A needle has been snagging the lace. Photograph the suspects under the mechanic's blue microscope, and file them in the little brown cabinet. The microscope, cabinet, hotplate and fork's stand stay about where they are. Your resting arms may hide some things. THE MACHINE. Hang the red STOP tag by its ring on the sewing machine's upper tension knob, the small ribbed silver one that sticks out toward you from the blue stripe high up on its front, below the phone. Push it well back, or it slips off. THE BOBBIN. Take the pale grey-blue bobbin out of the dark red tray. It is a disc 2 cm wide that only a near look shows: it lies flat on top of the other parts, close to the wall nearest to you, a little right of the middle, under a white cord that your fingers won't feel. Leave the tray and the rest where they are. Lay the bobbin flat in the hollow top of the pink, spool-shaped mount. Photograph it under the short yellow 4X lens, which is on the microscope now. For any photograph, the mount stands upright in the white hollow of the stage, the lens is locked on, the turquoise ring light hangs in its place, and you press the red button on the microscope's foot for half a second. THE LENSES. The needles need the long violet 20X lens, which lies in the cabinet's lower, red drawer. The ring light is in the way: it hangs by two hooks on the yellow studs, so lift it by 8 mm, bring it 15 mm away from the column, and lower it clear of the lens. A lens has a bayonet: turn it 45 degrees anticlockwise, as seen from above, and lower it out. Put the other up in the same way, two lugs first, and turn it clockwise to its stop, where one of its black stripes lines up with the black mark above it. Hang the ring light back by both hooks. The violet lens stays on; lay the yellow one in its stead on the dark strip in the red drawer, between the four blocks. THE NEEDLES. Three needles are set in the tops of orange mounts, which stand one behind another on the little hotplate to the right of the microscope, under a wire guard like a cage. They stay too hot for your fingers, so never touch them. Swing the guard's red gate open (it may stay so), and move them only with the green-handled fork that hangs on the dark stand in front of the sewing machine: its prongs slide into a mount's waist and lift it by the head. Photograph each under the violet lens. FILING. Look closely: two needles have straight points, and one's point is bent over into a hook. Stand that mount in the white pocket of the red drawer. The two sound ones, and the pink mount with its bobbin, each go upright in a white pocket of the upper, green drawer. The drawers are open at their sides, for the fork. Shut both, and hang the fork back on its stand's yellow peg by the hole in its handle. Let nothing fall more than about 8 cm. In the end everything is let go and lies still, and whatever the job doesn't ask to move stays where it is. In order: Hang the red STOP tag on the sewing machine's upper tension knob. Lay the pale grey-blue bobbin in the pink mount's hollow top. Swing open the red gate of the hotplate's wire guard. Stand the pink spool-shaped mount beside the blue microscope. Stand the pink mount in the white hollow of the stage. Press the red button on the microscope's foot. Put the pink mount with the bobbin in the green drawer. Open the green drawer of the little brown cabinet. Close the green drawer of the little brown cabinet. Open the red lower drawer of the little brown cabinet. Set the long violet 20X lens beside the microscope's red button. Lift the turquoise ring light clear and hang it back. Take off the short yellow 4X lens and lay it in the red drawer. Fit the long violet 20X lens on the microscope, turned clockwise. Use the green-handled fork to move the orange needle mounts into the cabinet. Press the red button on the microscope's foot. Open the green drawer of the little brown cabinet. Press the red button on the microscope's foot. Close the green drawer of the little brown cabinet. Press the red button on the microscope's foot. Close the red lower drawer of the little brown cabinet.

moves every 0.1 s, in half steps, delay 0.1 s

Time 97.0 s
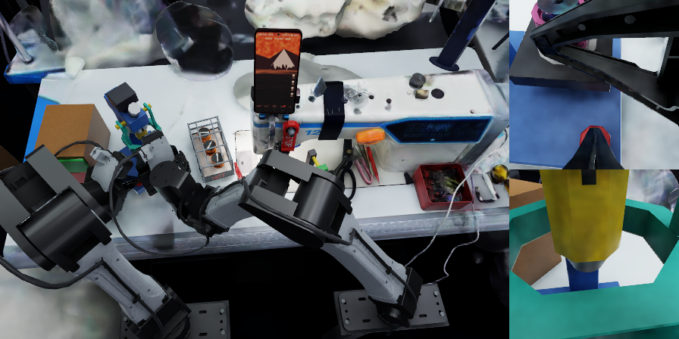C562 R442687364444521580582499558045 L435697350555557560574500433000

L500508500
L500508500
L500508500
L500508500
L500508500
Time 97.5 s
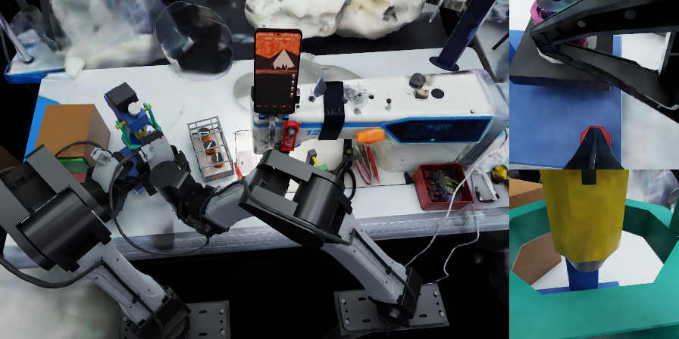C562 R442687364444521580582499558045 L435698350555557561574500433000

L500508498
L500508498
L500506496
L500506496
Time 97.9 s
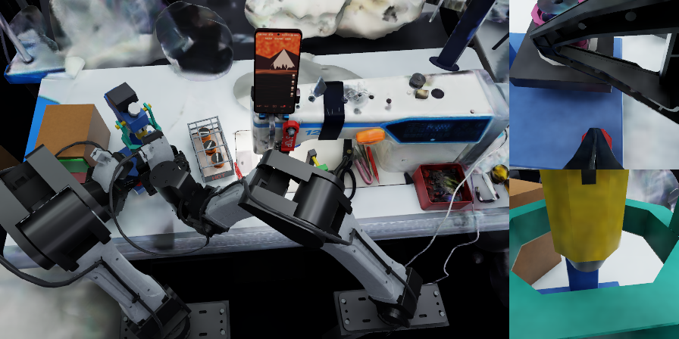C562 R442687364444521580582499558045 L435698350555556561574501433000

L500506496
L500506496
L500506496
L500506496
L500506496
L500504498
L500504498
L500504498
L500504498
L500504498
L500504498
L500504498
R500500500500500500495 L500484498
R500500500500500500495 L500464496
R500500500500500500492 L500460496
R500500500500500500492 L500456498
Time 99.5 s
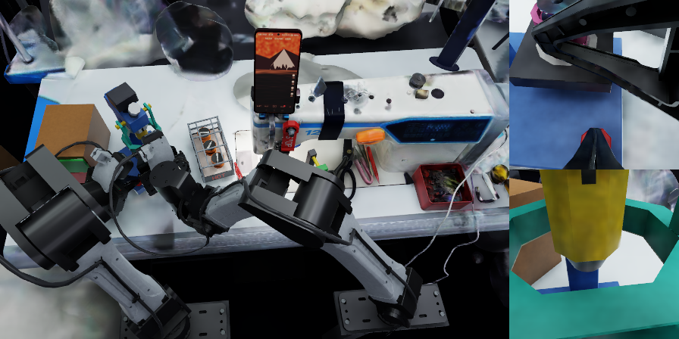C562 R442687364444521580582499558040 L435698350555557561574500433000

R500500500500500500492 L500458502
R500500500500500500492 L498460506
R500500500500500500492 L498460508508500500500
R500500500500500500492 L498460510508500500500
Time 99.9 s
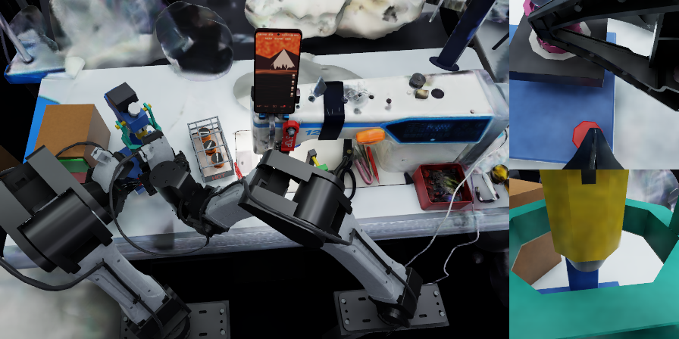C562 R442687364444521580582499558030 L435697348555560558574497433000

R500500500500500500495 L496458510510500500500
R500500500500500500495 L495458512510500500500
R500500500500500500506 L495464512510500500500
L498472510510500500500
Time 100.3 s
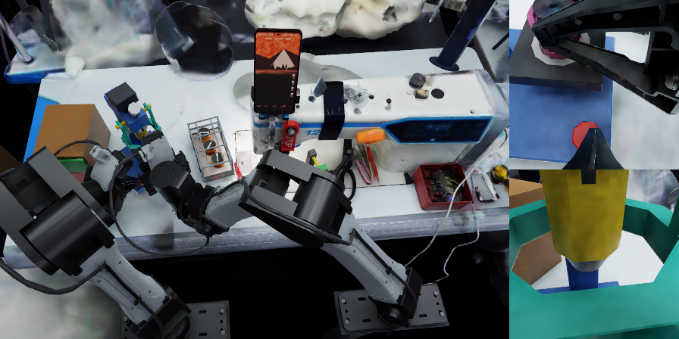C562 R442687364444521580582499558030 L435695348555560558574497433000

L498480508508500498500
L500486508506500498500
L500490508506500496500
L502492506506500498500
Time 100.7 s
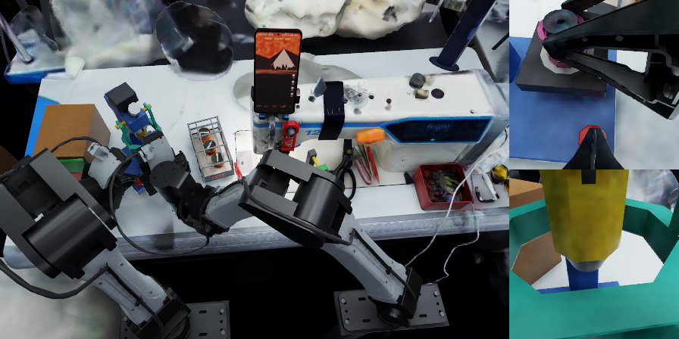C562 R442687364444521580582499558030 L435693349555559559574499433000

L502494504
hold
hold
hold
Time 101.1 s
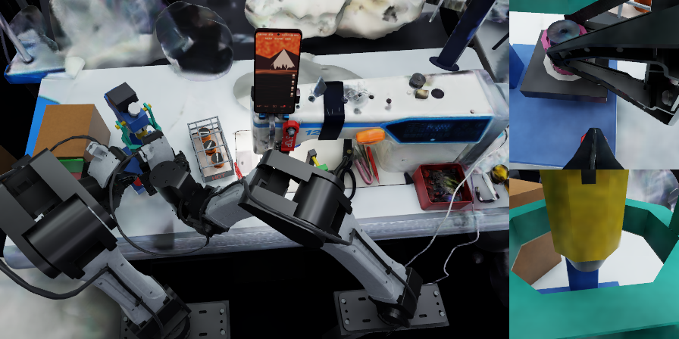C562 R442687364444521580582499558030 L435692350555558560574499433000

hold
hold
L500504498
L502504496
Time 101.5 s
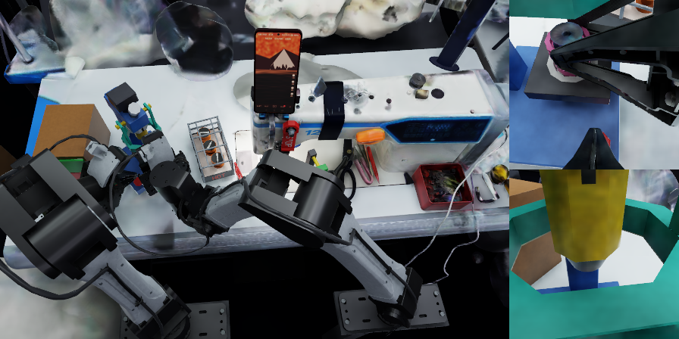C562 R442687364444521580582499558030 L435692350555557561574501433000

L502504496
R500492498504500502500 L502504496
R500484496508500504500
R500484496508500504500
R498484498506502504500
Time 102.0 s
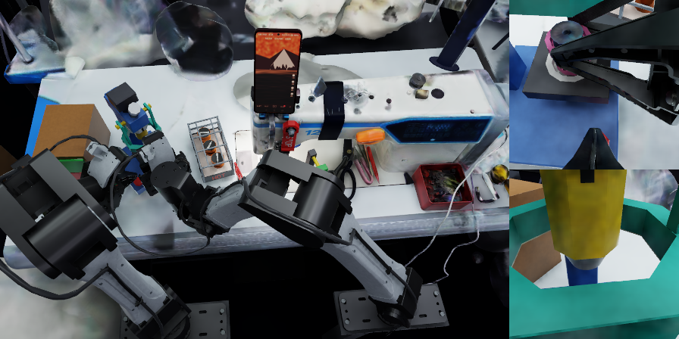C562 R442687364443520580582499558030 L435692350555557561574500433000

R498486498504502504500
R498486498
R496488498
R496488498
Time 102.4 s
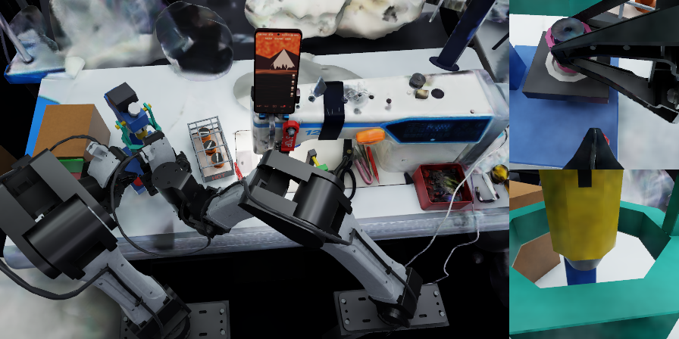C562 R442686364444519580582499558030 L435692350555557561574500433000

R498488498
R498490500
R498494500
R498496498
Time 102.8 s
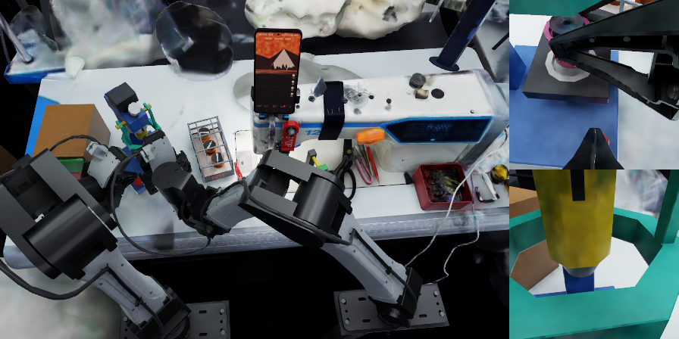C562 R442685364444517581582499557030 L435692350555557561574500433000

R498496498
R498496498
R498498498
R498498498
R498498498
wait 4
R498498496
R500496492
R500496492
R502498496
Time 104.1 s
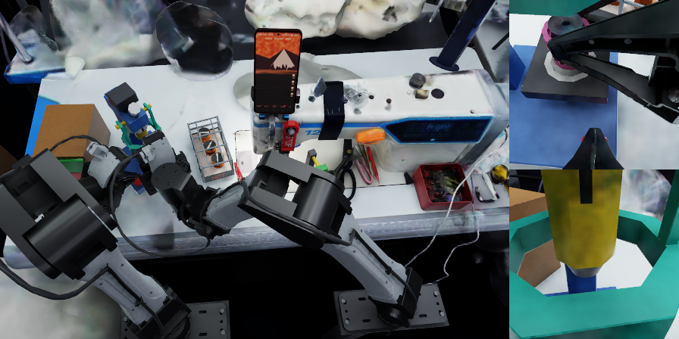C562 R442685363444517581582499557030 L435692350555557561574500433000

R504496498
R506496502
R506496502
R506496500
R504496502
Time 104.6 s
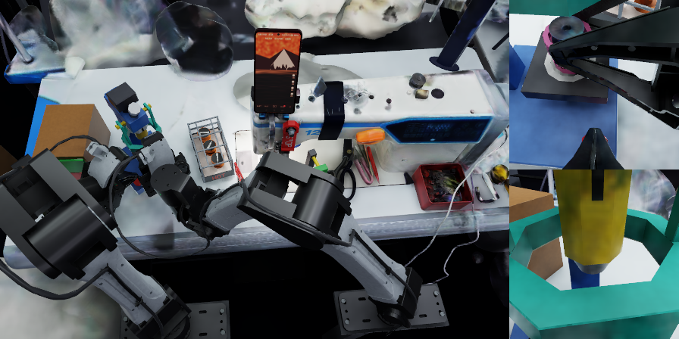C562 R442685363444517581582499557030 L435692350555557561574500433000

R502494502
R500492502
R502492502
R500492502
R500492502
R500492502
R502492500
R502492498
R502492498
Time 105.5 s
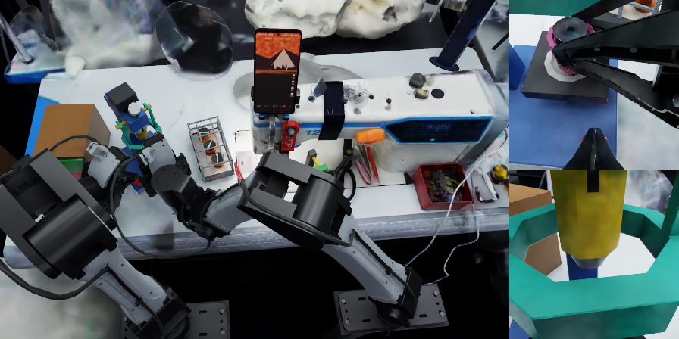C562 R442685363444517581582499557030 L435692350555557561574500433000

R502496498
hold
hold
hold
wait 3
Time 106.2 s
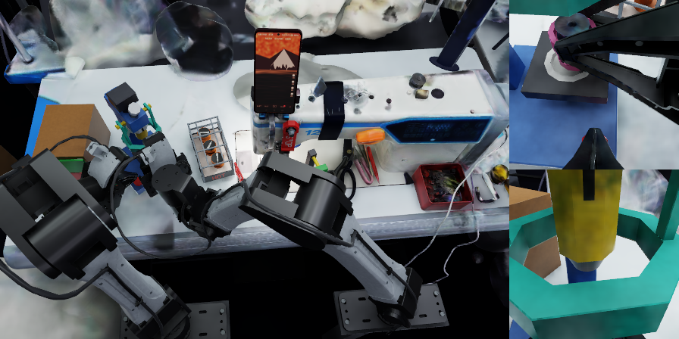C562 R443685363444517581582499557030 L435692350555557561574500433000

R504492494502498502500 L503492480496500498500
R509488488504500504500 L508484462492502496500
R511486477502496504500 L499462442486494493500
R510484466502494504500 L489440429482488493500
R516488459498490500500 L439420433480464505500
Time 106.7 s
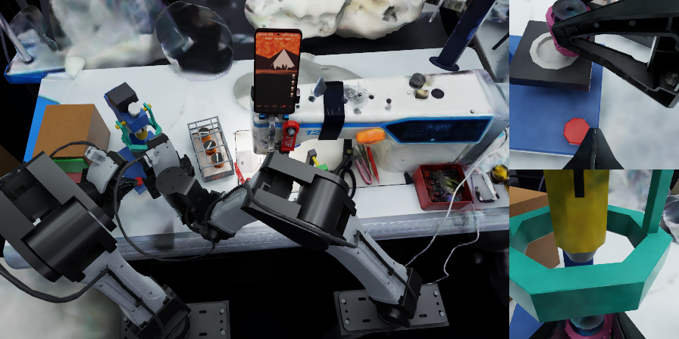C562 R445685361444517581582499557030 L435691344556559558575494434000

R518490455496486498500 L395412441473446515500
R528484455494486496500 L352426463467424520535
R534476456496486498500 L329442478461410520535
R528476461496488498500 L332454494463408516520
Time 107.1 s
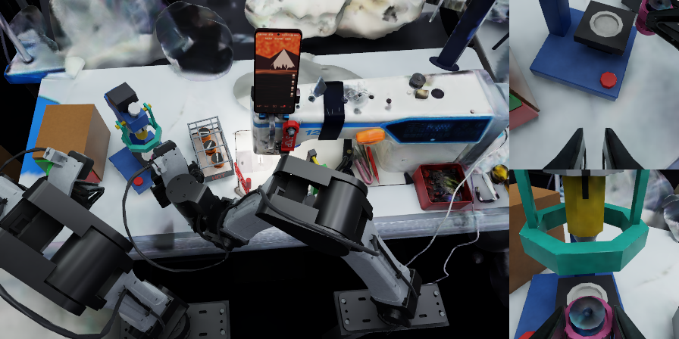C562 R450682354441519578580498560030 L419679336534569563590494457024

R522484467496490498500 L330450504469408519500
R507498478496492498500 L367470526479430515500
R501514486496494496500 L404498543487450511500
R494520490496494496500 L448518544494470504500
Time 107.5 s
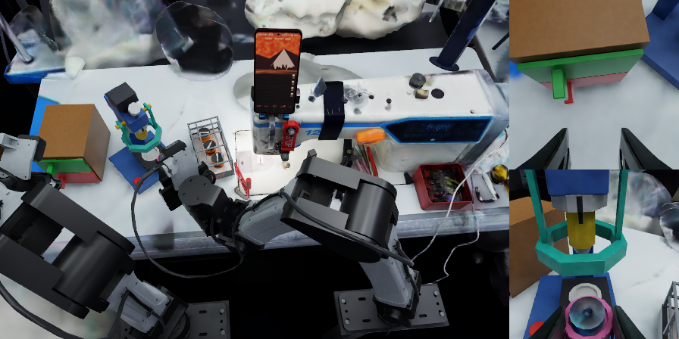C562 R454676351439517577578499562030 L399674337505580559600498494034

R494520492496496496500 L474516541498484504500
R494520492496496496500 L477496527502488508500
R494520492496496496500 L477488519504490508500
R494520494496496496500 L479488513504492506500
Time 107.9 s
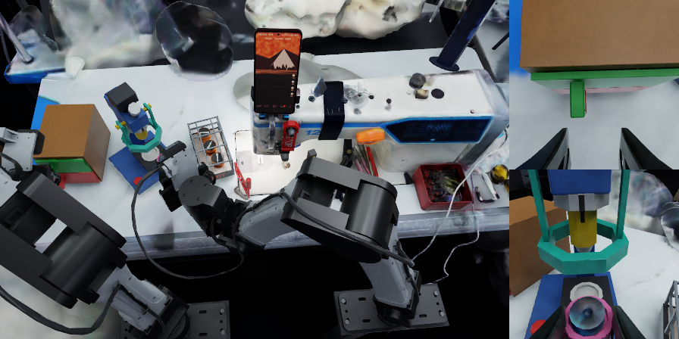C562 R454676350438518577578500563030 L396678342502583556600497501034

R496518496496498496500 L481488513504494506500
R498516498 L483488513504496506500
R500514500 L483488513504496506500
R500510500 L485488511504498506500
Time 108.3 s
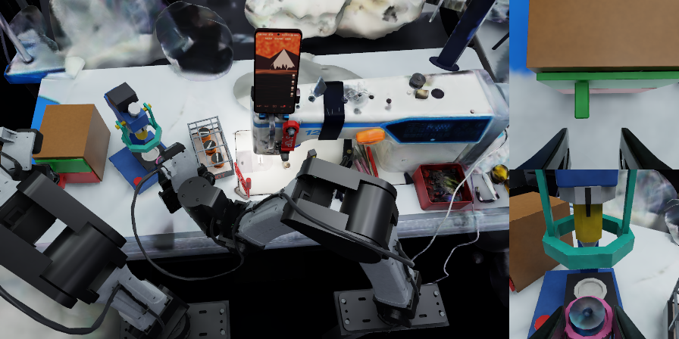C562 R454677350437519576577500564030 L396678342501583556600497503034

R500508502 L488488509504498506500
R500508502 L490490508
R500506502 L494494504
L496496502
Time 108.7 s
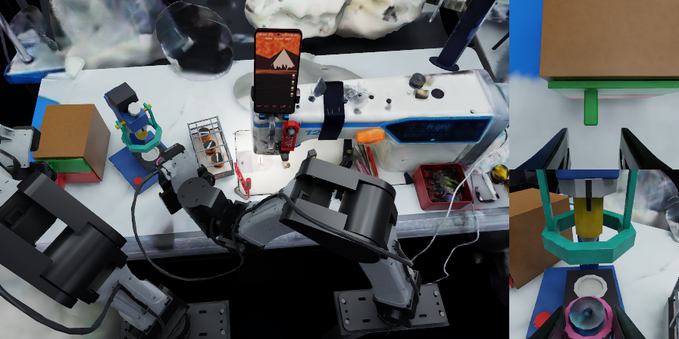C562 R454678350438520575577499564030 L394677343498582557600499504034

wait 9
L496504506502500502500
L491510514504500504500
L491524522
L497540526
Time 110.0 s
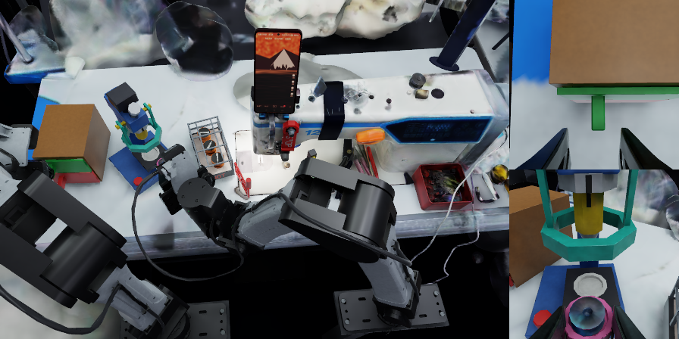C562 R454678350438521575577499564030 L392677345496581559600502504034

L507546520498500496500
L513546513496500492500
L512534505496498494495
L508524500496498496495
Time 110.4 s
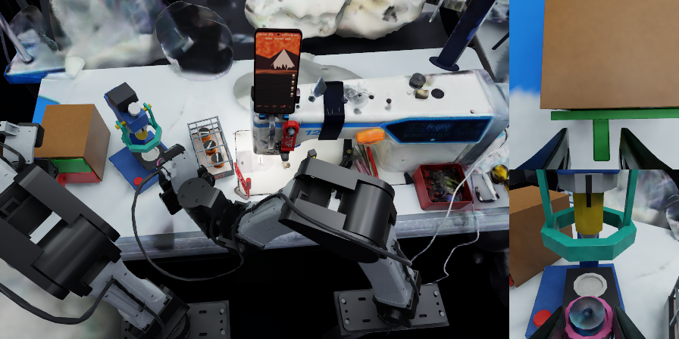C562 R454678350438521575577499564030 L393681348497581559600502502033

L508518496496498496492
L508516496498498496492
L508516496498498496492
L508516496498498496494
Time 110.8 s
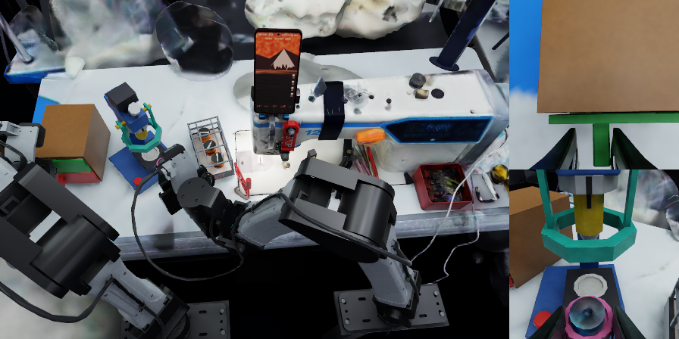C562 R454678350438520575577499564030 L392682348497581559600502503022

L508514496
L506510496
L504506498
L502504498
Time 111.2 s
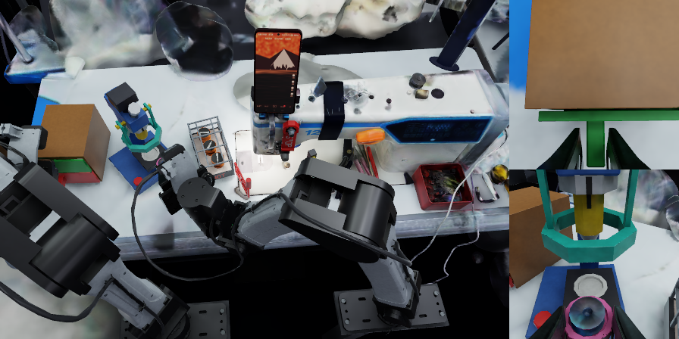C562 R454678350438520575577499564030 L393683348498581558600500504019

hold
L500500500500500500495
L500500500500500500495
hold
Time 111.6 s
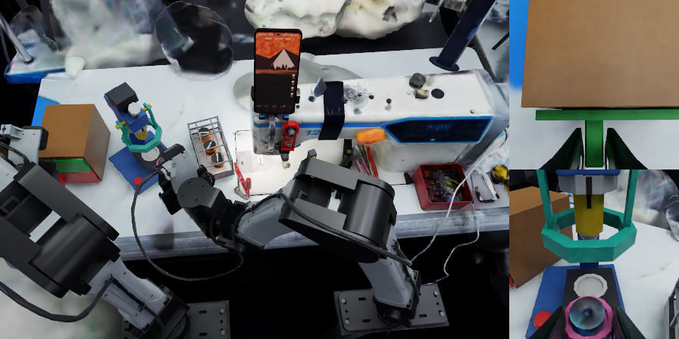C562 R454678350438520575577499564030 L394684348498581558600500504016

hold
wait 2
L500500500500500500495
L500500500500500500495
L500500500500500500495
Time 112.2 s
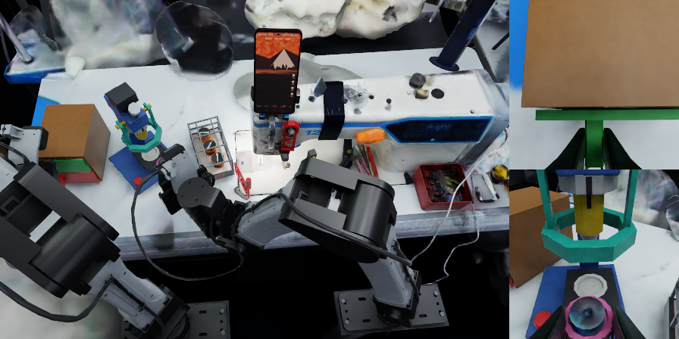C562 R454678350438520575577499564030 L394684348498581558600500504011

L500500500500500500495
L500500500500500500495
L500500500500500500495
L500500500500500500506
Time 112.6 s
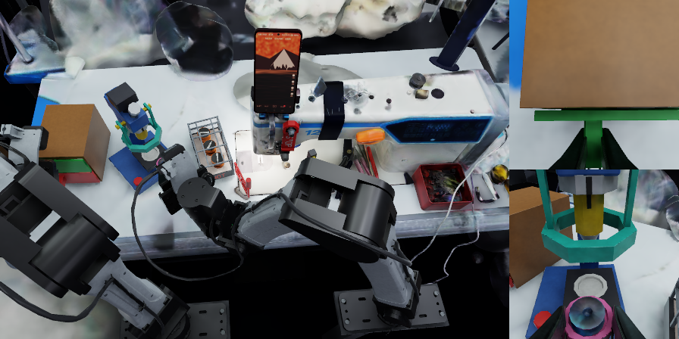C562 R454678350438520575577499564030 L394684348498581558600500504010

hold
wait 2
L501492486500502500500
L503484472502504500500
L506486454
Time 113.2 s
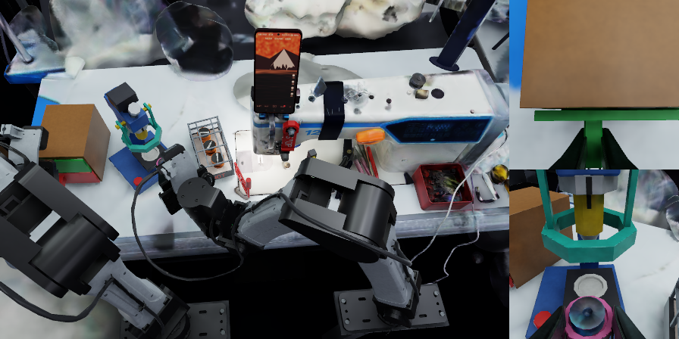C562 R454678350438520575577499564030 L394684348498581558600500503010

L511486436502506500500
L514486425502506500500
L514488423502508500500
L516488423502508500500
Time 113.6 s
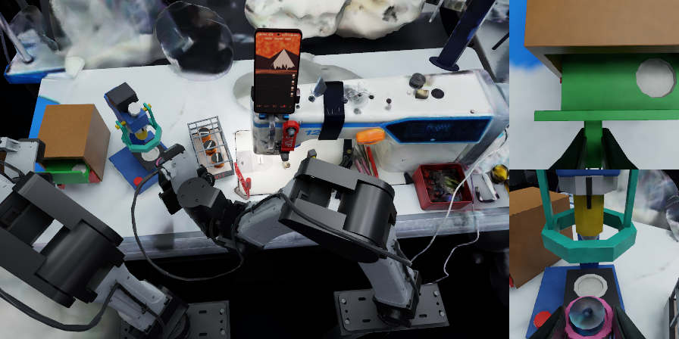C562 R454678350438520575577499564030 L394684339498581558600500503010

L516488423502508500500
L516492423500506500500
L516496423500506500500
L510498426500504500500
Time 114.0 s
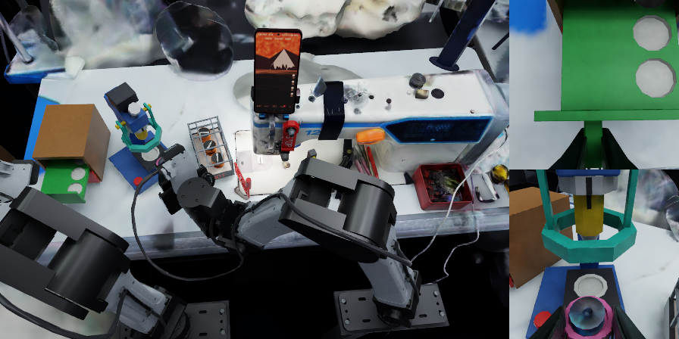C562 R454678350438520575577499564030 L394684328499582558600500503010

L505500428500500500500
L503500444
L502500458
L501500474
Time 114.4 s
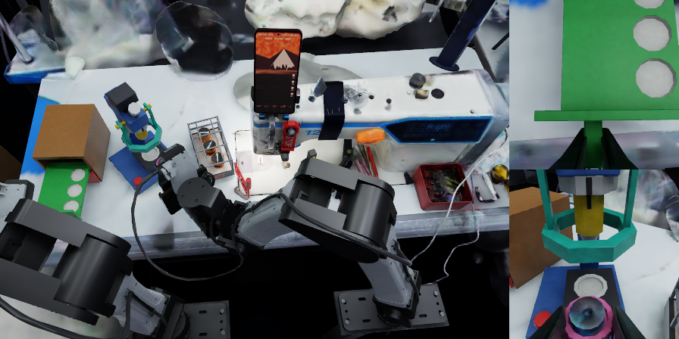C562 R454678350438520575577499564030 L395684319499581558600500503010

L503500482
L503500486
L503500486
L503500486498498500525
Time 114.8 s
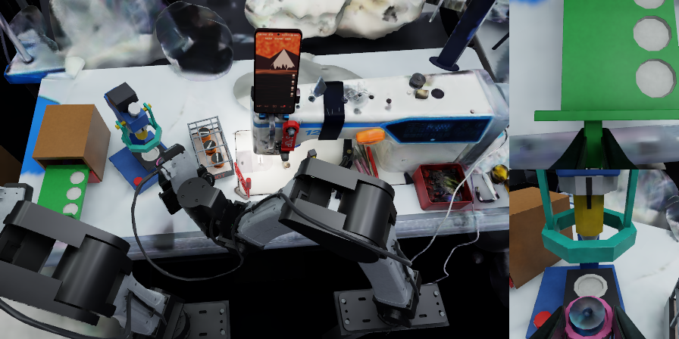C562 R454678350438520575577499564030 L395684318499581558600500503010

L503500486498498500525
L502498490498500500515
L502494498
L502492502
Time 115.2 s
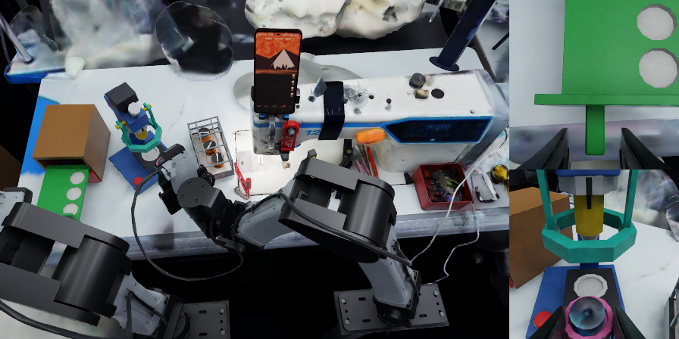C562 R454678350438520575577499564030 L394685316498582557600499504034

L500492502
L500492502
L498492502
L496492502
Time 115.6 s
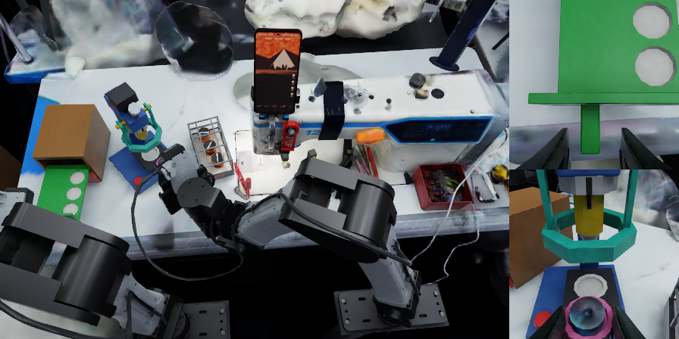C562 R454678350438520575577499564030 L395685315499582557600499503034

L496492504
L496492504
L496494504
L496496502
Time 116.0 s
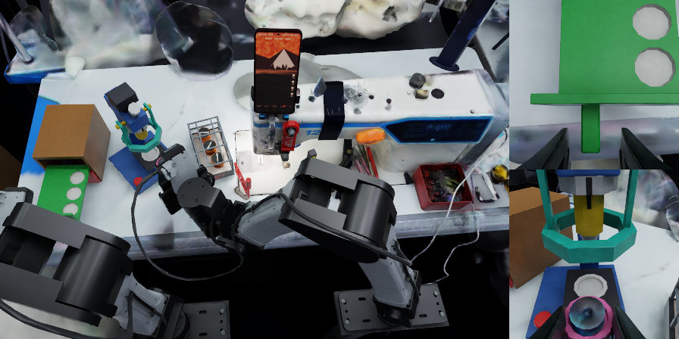C562 R454678350438520575577499564030 L395684316499582557600499503034

hold
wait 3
R481492487502486498500 L506486496500500498500
R461484476502474498500 L510470492500502494500
R440494463500458494500 L513444487502502494500
